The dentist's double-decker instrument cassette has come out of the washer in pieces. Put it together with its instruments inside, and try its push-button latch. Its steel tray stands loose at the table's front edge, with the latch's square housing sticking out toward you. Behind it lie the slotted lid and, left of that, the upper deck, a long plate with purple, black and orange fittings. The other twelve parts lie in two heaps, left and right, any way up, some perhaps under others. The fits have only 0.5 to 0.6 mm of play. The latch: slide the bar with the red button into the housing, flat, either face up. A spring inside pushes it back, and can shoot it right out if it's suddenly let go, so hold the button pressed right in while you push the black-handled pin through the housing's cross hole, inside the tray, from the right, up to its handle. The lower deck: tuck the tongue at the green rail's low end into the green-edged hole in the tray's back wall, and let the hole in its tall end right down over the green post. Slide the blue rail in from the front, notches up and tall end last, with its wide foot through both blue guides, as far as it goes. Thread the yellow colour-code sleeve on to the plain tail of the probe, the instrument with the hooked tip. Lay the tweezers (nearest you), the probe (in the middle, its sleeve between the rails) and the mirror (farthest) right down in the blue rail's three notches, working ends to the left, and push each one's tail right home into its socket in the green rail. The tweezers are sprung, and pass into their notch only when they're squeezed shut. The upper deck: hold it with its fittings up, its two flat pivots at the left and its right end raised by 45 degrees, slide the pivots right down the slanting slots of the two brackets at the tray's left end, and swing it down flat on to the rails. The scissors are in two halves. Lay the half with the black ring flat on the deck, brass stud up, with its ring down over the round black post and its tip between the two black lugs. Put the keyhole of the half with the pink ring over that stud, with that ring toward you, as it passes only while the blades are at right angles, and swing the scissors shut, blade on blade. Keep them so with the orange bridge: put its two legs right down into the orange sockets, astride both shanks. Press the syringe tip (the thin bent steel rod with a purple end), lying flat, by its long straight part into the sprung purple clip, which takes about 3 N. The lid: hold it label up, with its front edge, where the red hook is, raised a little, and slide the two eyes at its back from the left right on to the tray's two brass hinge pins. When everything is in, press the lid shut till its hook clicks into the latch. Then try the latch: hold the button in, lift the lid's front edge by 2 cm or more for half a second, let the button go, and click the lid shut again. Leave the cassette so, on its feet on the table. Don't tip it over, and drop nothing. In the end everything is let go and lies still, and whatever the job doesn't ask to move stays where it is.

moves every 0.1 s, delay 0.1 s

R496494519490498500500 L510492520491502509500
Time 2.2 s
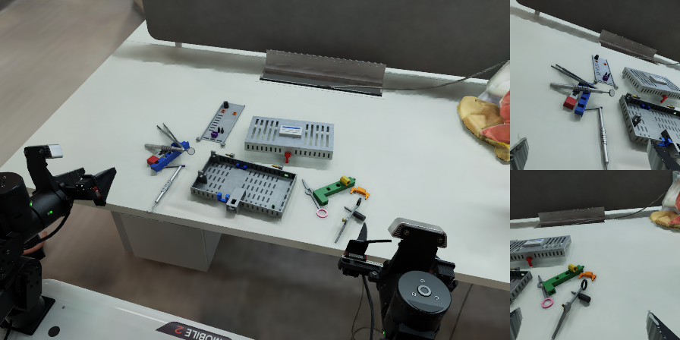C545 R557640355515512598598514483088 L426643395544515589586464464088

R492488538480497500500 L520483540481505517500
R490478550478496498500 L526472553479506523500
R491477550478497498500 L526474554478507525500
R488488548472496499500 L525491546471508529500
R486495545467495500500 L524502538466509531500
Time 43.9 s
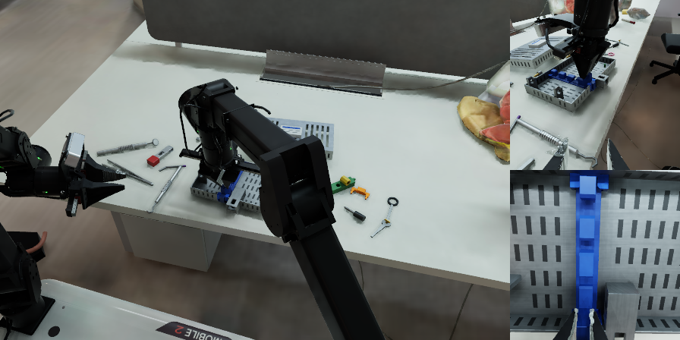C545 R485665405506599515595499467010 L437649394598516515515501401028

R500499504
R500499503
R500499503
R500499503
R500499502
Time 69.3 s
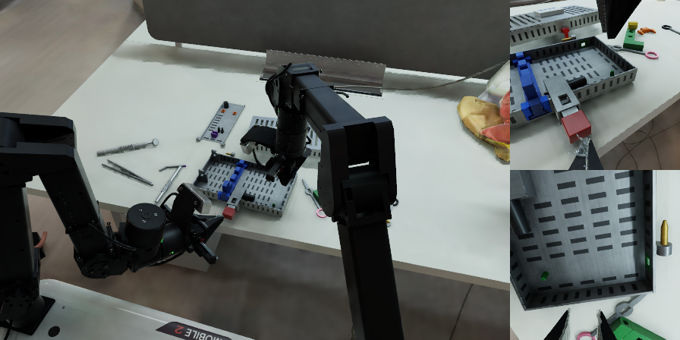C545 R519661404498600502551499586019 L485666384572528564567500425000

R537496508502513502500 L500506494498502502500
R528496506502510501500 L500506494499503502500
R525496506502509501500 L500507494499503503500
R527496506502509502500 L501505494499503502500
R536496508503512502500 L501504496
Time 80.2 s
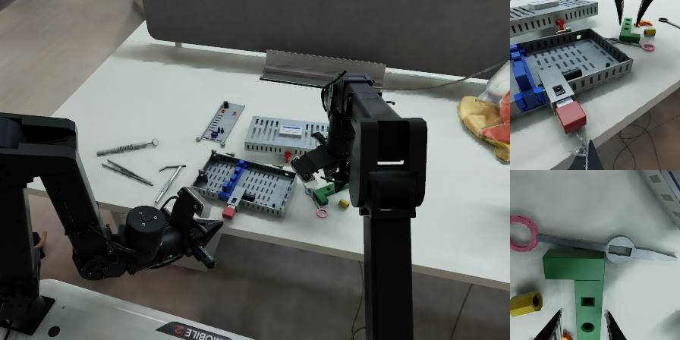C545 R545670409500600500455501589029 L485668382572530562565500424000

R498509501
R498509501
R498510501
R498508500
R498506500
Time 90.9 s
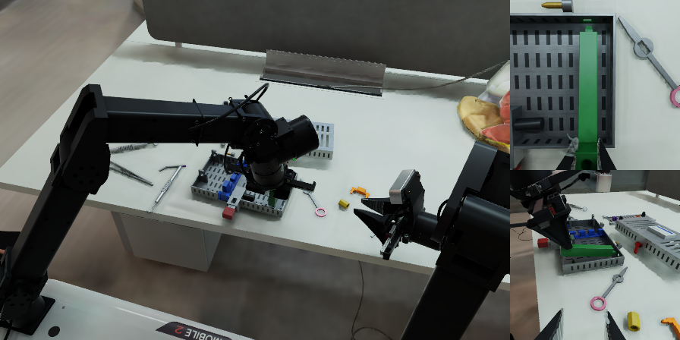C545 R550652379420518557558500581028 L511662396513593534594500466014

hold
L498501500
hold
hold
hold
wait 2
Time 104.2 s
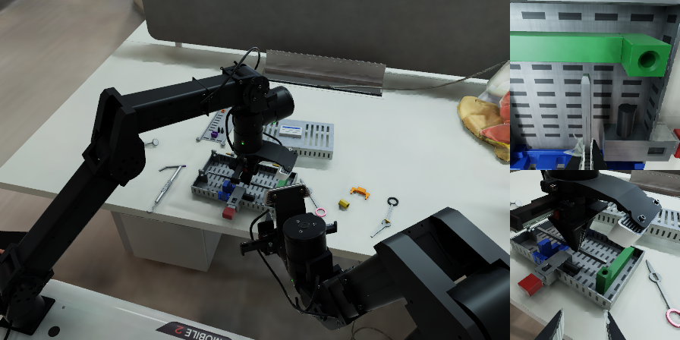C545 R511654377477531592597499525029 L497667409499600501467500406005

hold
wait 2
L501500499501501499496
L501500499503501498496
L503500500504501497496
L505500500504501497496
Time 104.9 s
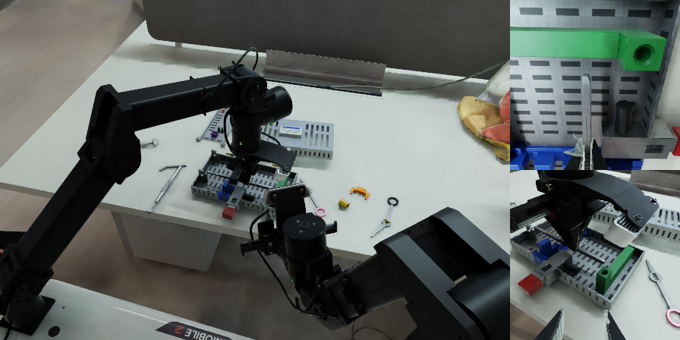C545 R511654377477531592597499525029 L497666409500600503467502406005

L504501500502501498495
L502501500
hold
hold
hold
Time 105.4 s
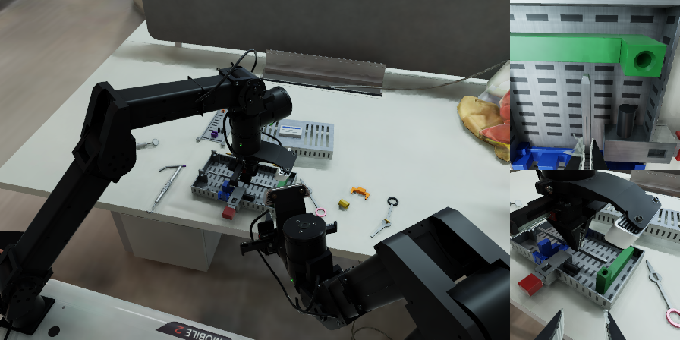C545 R511654377477531592597499525029 L498666409502600505467505406005

L502503499
L502506499
L502508499
L501508499
L501507499
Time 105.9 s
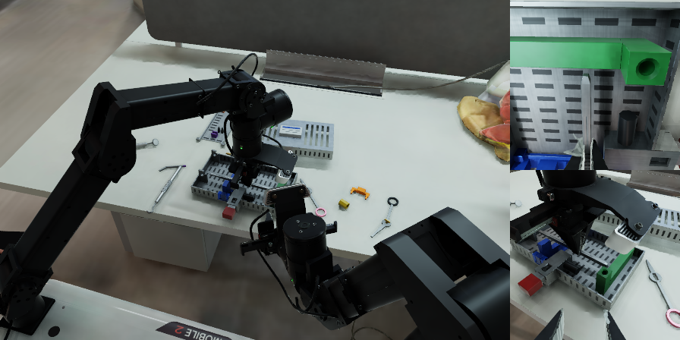C545 R511654377477531592597499525029 L498668409502600505466505406005

L501506499
L503504499
L504502498
L505501498
L505502498
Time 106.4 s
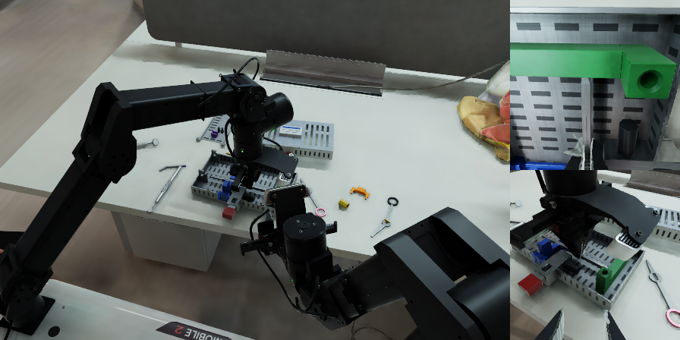C545 R511654377477531592597499525029 L499669409502600506466506406005

L506504497
L507504496
L509504496
L511504495
L511505495
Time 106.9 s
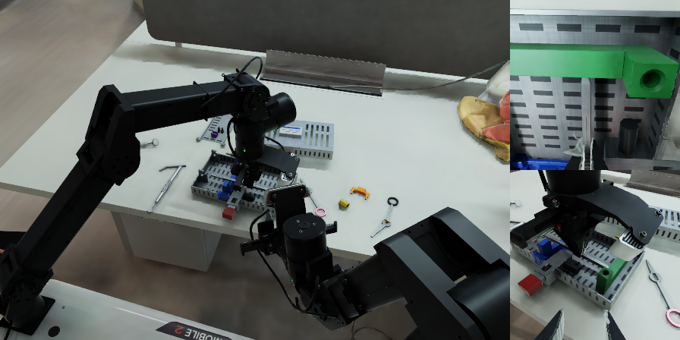C545 R511654377477531592597499525029 L499669409500600506467506406005

L512506495
L512506495498500497496
L510505496498500497495
L505503499
L502503500
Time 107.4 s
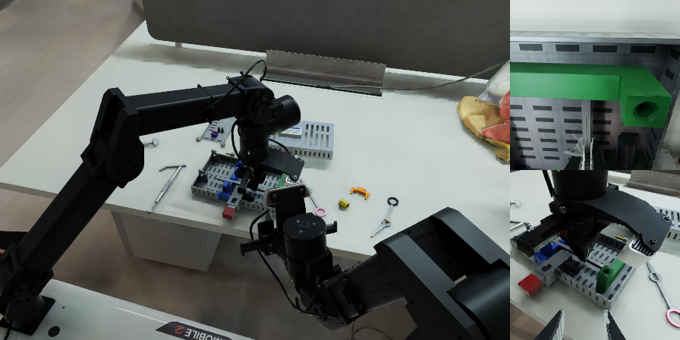C545 R511654377477531592597499525029 L501670408501600506466506406005

L502503499
L502503499
L502503499
L502502500
L502501500
L502501500
L502501500
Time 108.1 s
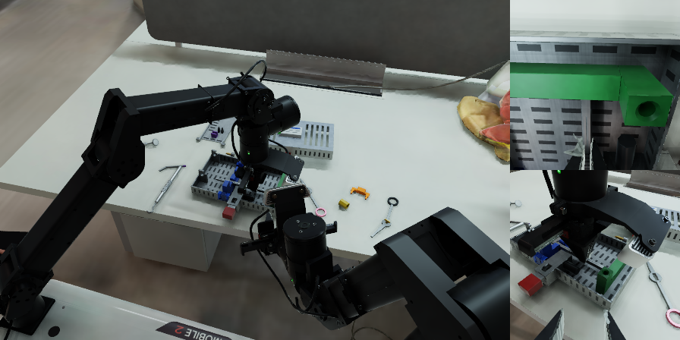C545 R511654377477531592597499525029 L501670408501600505467505406005

L502501500
L502501500
L502500500
L502500500
L502500500
L502500500
L502500500
L502500500501500500519
L502500500501500500519
L501500499500501500514
L493499499
L491499500500500504500
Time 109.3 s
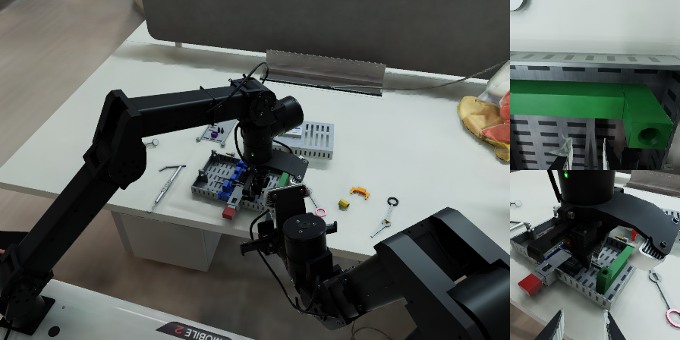C545 R511654377477531592597499525029 L504671407504600505467506406022

L492499501
L495500501
R521505508491494486500 L497490500
R542510516482488473500 L497480499
R554520517474481470500 L484472501499487499500
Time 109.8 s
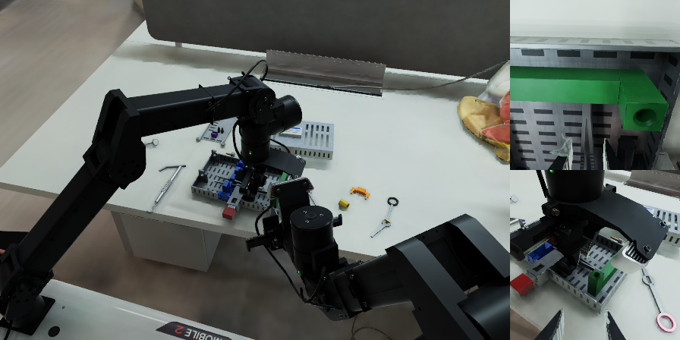C545 R516653381477537590596492528029 L502668408502600505467506406023

R553530512468477474500 L469472501497475499500
R552529510470475485500 L454479504497460498500
R551526509473474494500 L448488507497451497500
R550522509479476504500 L447498508497447497500
R548519509484478511500 L448501508498446496500
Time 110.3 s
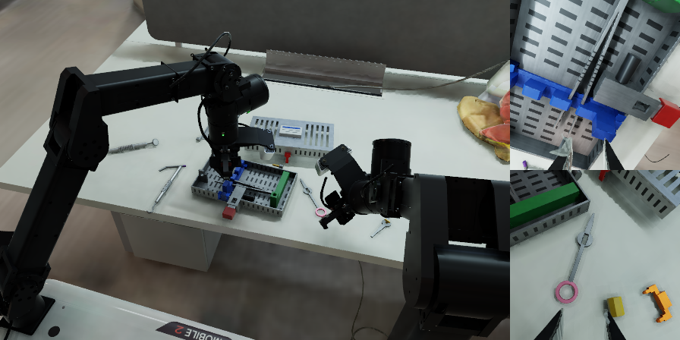C545 R545661392469574559579485560029 L483660409500600502517502401023

R524512501490485510500 L448503508498446496500
R502505494495491506500 L449503508498446496500
R489499494498495504500 L448506508498445497500
R493500496499498503500 L447507508498446498500
R495501496499499503500 L469504505499466498500
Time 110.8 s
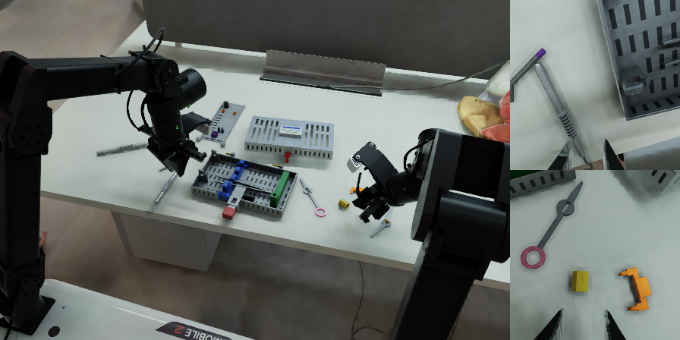C545 R555665395456577546570497572029 L456662412502600499585498448023

R495501496499499503500 L491500503500485499500
R496501497 L504499500501497499500
R498501498 L503499500
hold
hold
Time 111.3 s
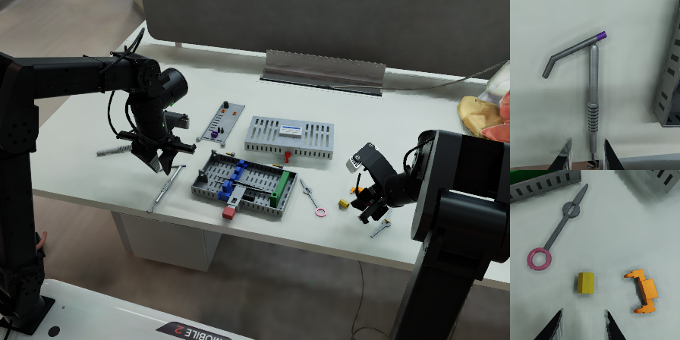C545 R554665394454576545569499572029 L451663413502600499594497467023

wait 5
R496506504 L501509499
R492511507 L502517499
R491512509 L502519499
R494509509 L502516500
R497508508 L502514500
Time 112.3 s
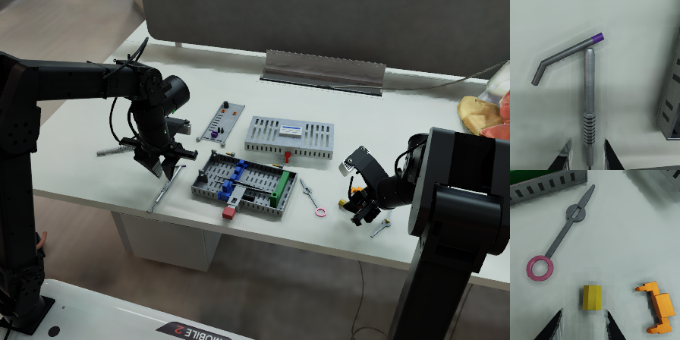C545 R551668395452576544568500573029 L452667413503600500594497467023

R498508507 L502512500
R499507506 L501512500
R500506505 L500511500
R501505504 L500509500
R500505504 L500508500
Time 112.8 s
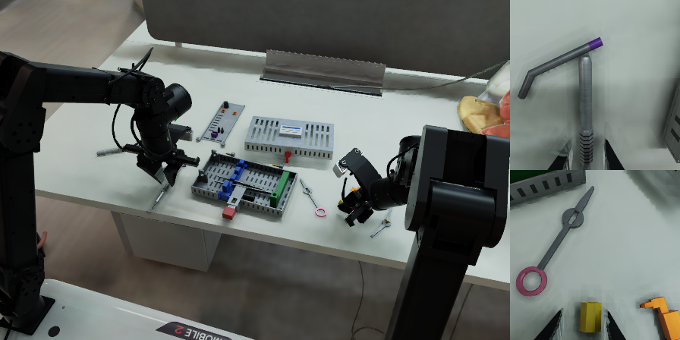C545 R549671397452576544568500573029 L452672413503600500594497467023

R499506505 L500509500
R500504504 L499508499
R502502503 L499505500
R504500502 L500503500
R503500502 L500503500
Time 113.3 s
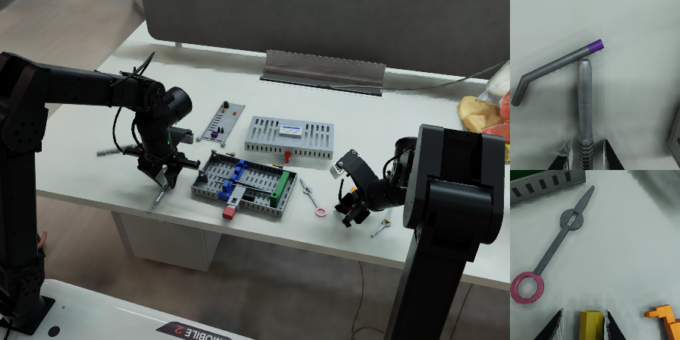C545 R548673398452576544568501573029 L452673413503600500594497467023

R503500502500502498471 L499503500499500500477
R503500502500502498471 L500502500499500500477
R502500502500501499484 L500502500499500500489
R502500501500500499487 L500502500500501500491
R502500501500500499487 L500502500500500500491
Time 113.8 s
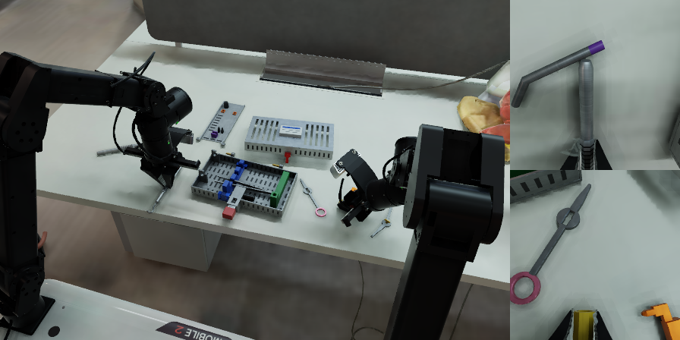C545 R548673399453576544569500573014 L452674413503600500594497467009

R501500500500500500487 L500501500500500500491
hold
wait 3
R499492500 L500493500
R500483500 L500484500
R493468497498502505490 L509469499501506499491
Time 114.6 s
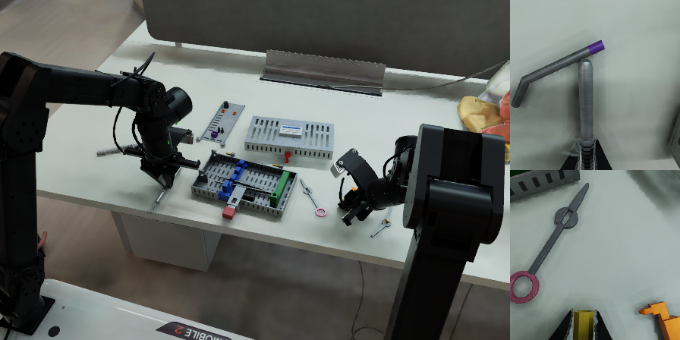C545 R549672399454577544569500572014 L452673413503600500594497467009

R486457495496504510490 L518458499503512497491
R473458489487510523490 L530462497508528494491
R464466484479514534490 L536473497511540492491
R461472481471516538490 L538481497514548491491
R462471483469515538490 L538481501516549490491
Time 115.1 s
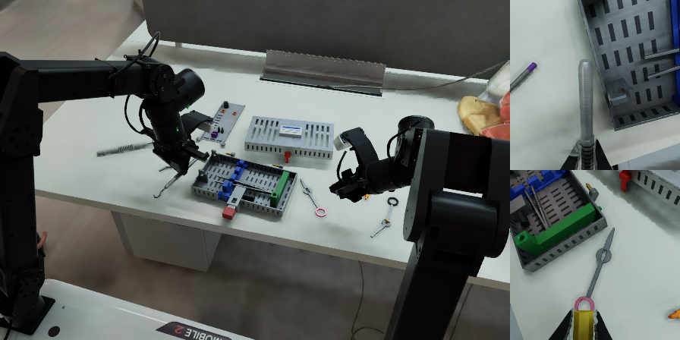C545 R540656395438569538573533560014 L464662412512599506576495435009

R462470484466514537490 L537480501518549491491
R462472484464512536490 L537481500520549492491
R462473488468509530490 L538480500522549493491
R462474494473507524490 L538479500523549493491
R471484508484503514490 L538480500525548493491
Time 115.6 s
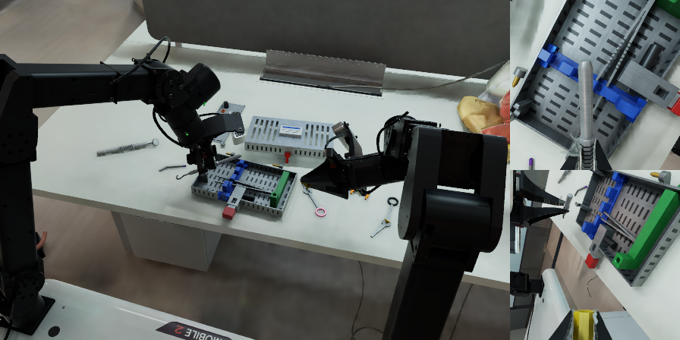C545 R523645389415546523550585515014 L481656412532594515511512401009

R480493520494501506490 L538479500526547492491
R490499516 L539479500528546493491
R496500506 L539479500529545493491
R499498502 L546478499529542493491
R500498501 L551477499527538494491
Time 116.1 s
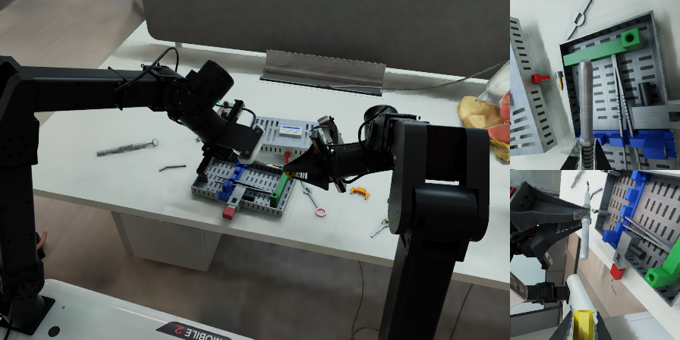C545 R516642393411542521544590505014 L498651412553583519450549429009

L536480499518524495491
L516486499508511497491
L503491501503503498491
L502492501
L502492500
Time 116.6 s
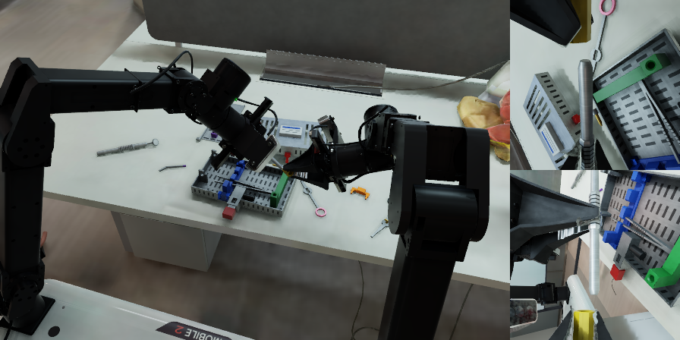C545 R516642394411542521544590505014 L508648412561577518435562455009

L502492500
L502492500
L502493500
L501495500
L501497500
hold
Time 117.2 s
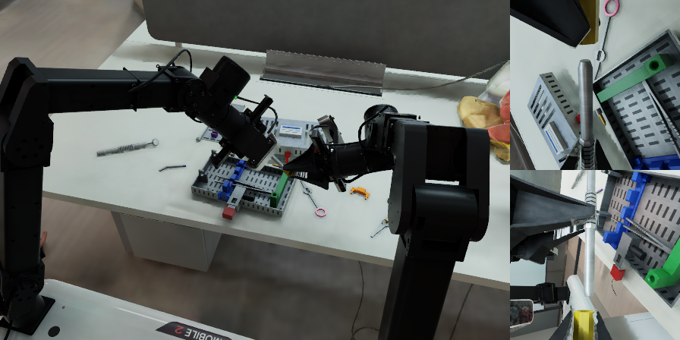C545 R516642394411542521543590505014 L509646412562576518436563455009

hold
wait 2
R500501501501499500490
R501502501501498500490
R501503500
R500503499
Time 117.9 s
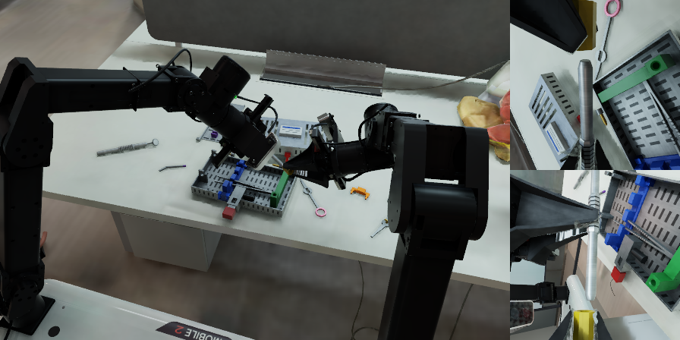C545 R516642394411541520543590508014 L509646412562576518436563456009

R500502499
hold
R500502499
hold
hold
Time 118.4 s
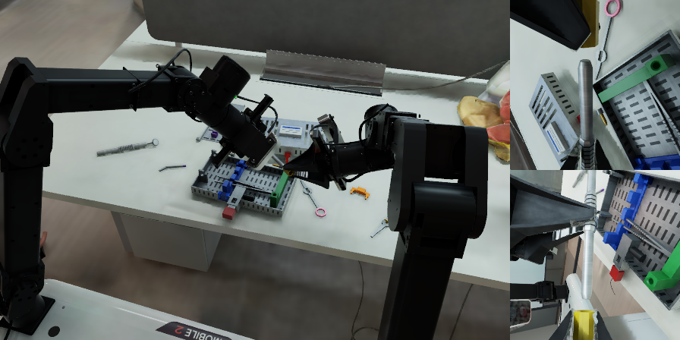C545 R516642394411541520543590508014 L509646412562576519436563456009

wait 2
R498501502
R497501504
R496501505
R497500505
R497500505
R497501505
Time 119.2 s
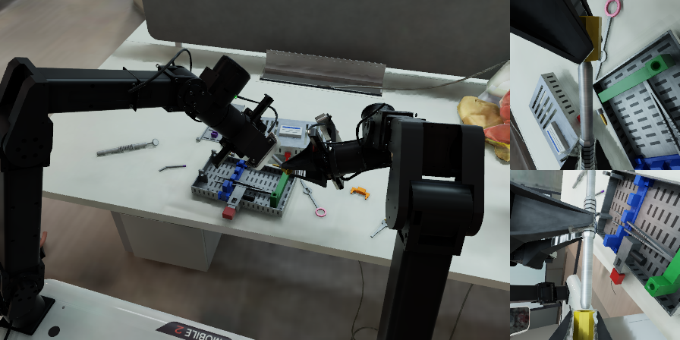C545 R515643395411541519543590507014 L509646412562576519436563456009

R496502507
R496502509
R495502509
R495501509
R496501507
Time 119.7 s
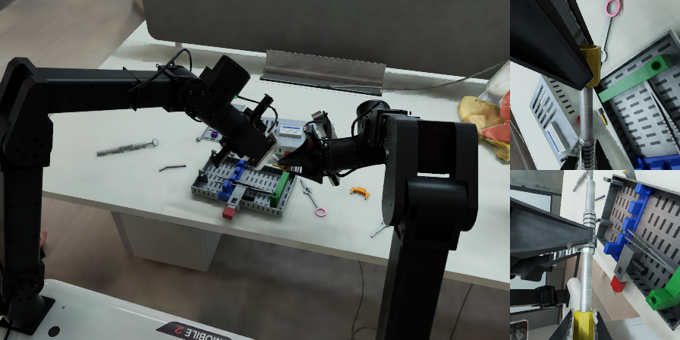C545 R514643399411540519542590507014 L509646412562576519436563456009

R496502507
R496502507
R496502507
R498501505
R499501503
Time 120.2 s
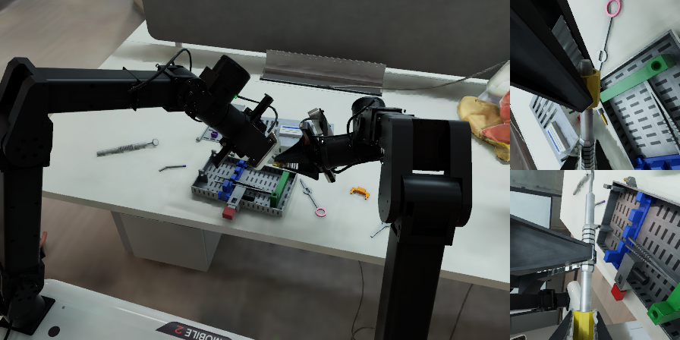C545 R512644401411540519542590507014 L509646412562576519436563456009

hold
hold
hold
hold
hold
hold
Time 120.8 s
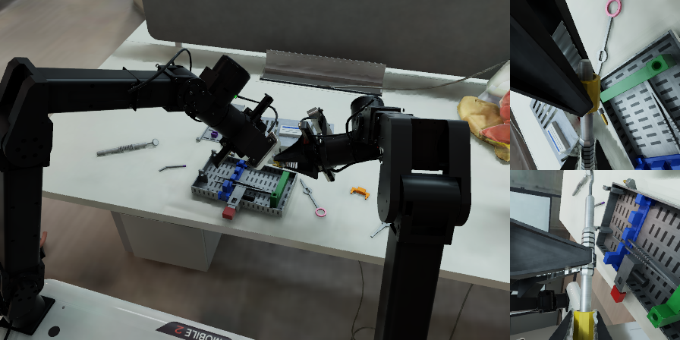C545 R512644402411541519543590507014 L509646412562576519436563456009

hold
R500500500500500500514
R500500500500500500512
R500500500500500500510
hold
hold
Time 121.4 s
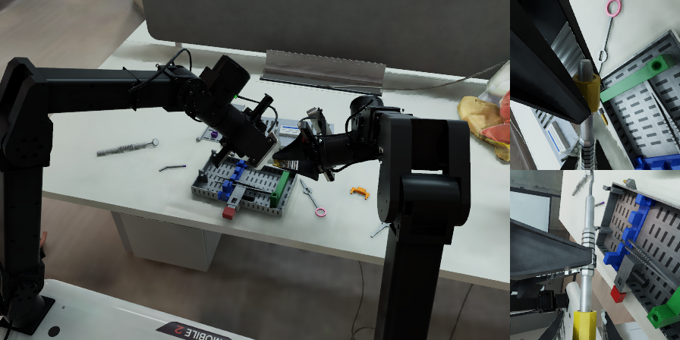C545 R512644402411541519543590507025 L509646412562576519436563456009

hold
R510496498
R519492496
R522495488507499491500
R518499480513497482500
R504505476523497471500 L491511503492485509491
R495511476530498466500 L483522507484471518491
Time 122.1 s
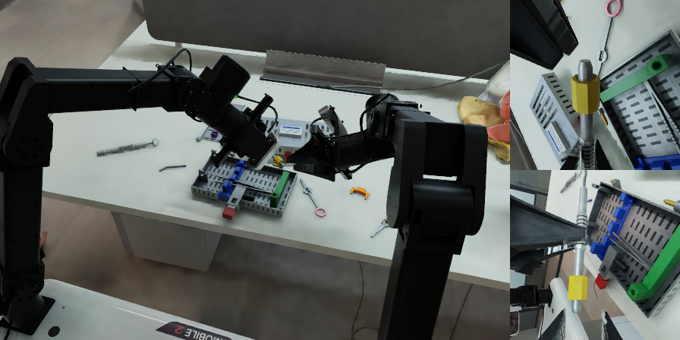C545 R519643397418552524556581517025 L509646412561577519437562453009

R490515480536503466500 L477531509482460524491
R492515484539507468500 L474534508484457527491
R493512486541513473500 L475536506489462524491
R492509486544517477500 L475540506493468520491
R493507485545522485500 L482535504497481513491
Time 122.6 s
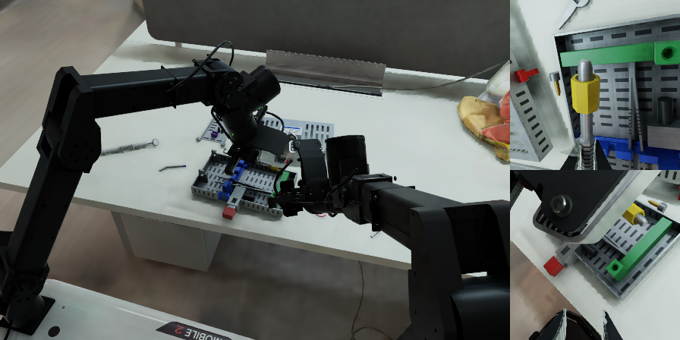C545 R513652383451563560587526542025 L501658415520595523459530414009

R493504484546526491500 L491527503500491506491
R499494494532519498500 L497513502501498502491
R505482503517511502500 L499506502
R504483506508505503500 L498503502
R502496502 L497503501
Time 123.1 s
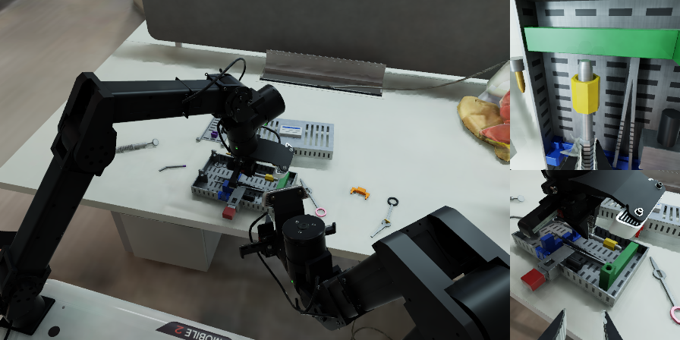C545 R510655377475533591596498527025 L499666416511597523467525409009

R502498501 L497503501
R502499500 L498502501
R502499500
hold
hold
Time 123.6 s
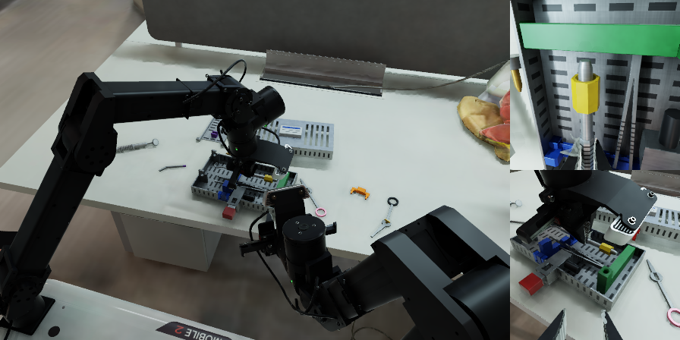C545 R511654377476531592597499525025 L498667416510597523467525409009

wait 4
L500503499
L501506499
L501508500
L501508500
L501507500
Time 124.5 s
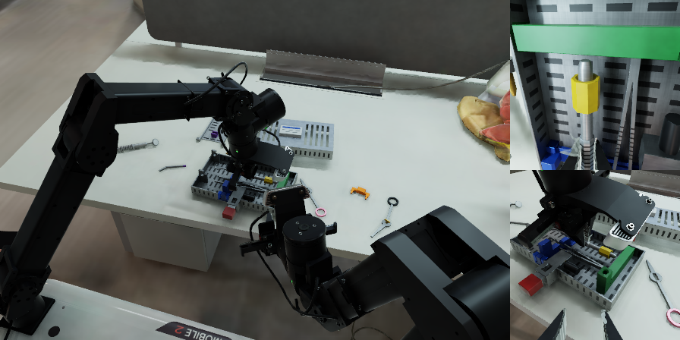C545 R511654377477531592597499525025 L498669416510597523467525409009

L501507500
L503504500
L504502499
L506500499
L506500499
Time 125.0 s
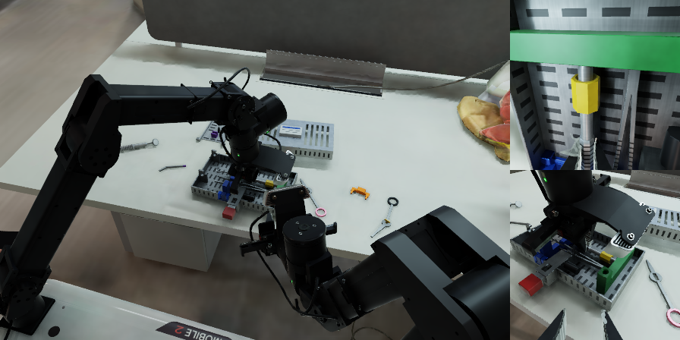C545 R511654377477531592597499525025 L499671416509597523466525409009

L505500499
L505500499
L507500498
L507500498
L505500499
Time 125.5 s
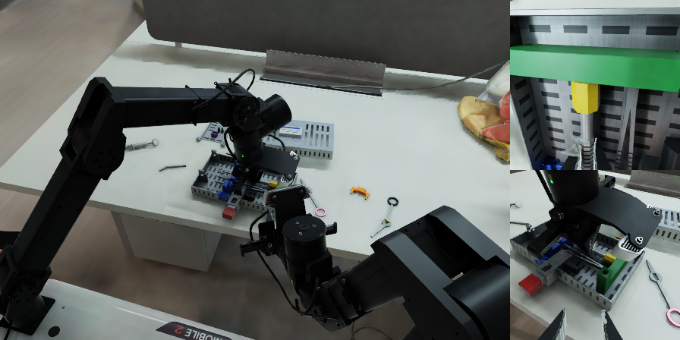C545 R511654377477531592597499525025 L501671415509597523466525409009

L503500500
L503500500
L503500500
L502500500
L503500500
L502500500
L502500500
L502500500
hold
L502499500
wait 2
L502500500500500499514
L502500500500500499508
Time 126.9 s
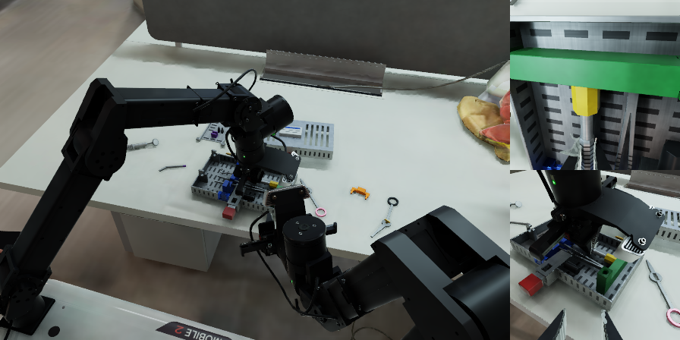C545 R511654377477531592597499525025 L502671415509597524467525409010

L501499500500500500505
L494501499
L494501499
L495501500
L497501501
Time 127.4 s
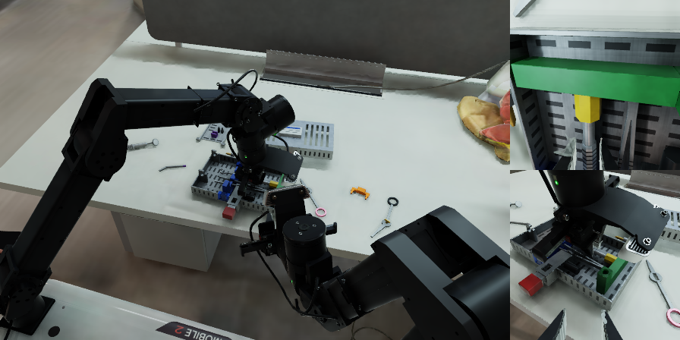C545 R511654377477531592597499525025 L503671415510597524466526409017

L497490498
L497480495
L487473497499488497500
L478470500497476495500
L469481507495462493500
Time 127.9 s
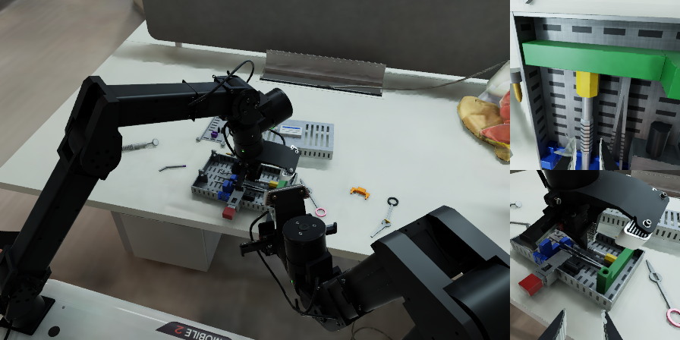C545 R511654377477531592597499525025 L500665414509597523474525407017

L463493512493454492500
L462499514493450492500
L463498513494450492500
L464498512495450492504
L464498512495449492500
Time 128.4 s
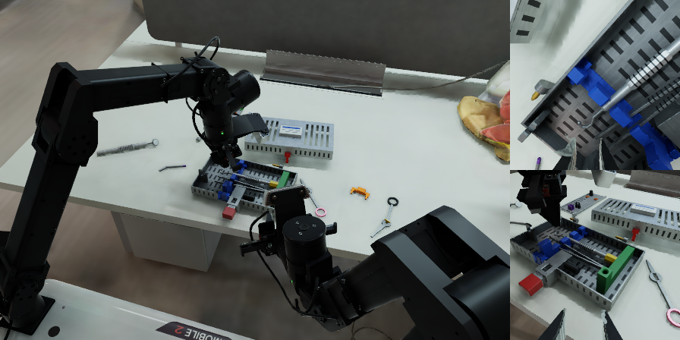C545 R511654377477531592597499525025 L483662420503598519545516412018

L464498513496449492500
L464498513496449492500
L464498513496449493500
L464498513496449493500
L463498512496449494500
